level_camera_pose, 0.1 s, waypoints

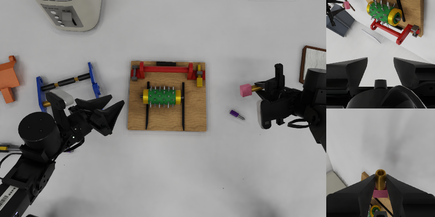R 272 695 231, -38 75 54, 21 64 -74, 18. L -115 603 165, 69 31 65, -67 59 44, 49. Camera 759, 0 97 24, 100 0 0
R568674308462575554521564426018 L471651291569531565433559544049

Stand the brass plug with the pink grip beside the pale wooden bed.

R556665309448555565517582445000 L477649288578523558450578537050
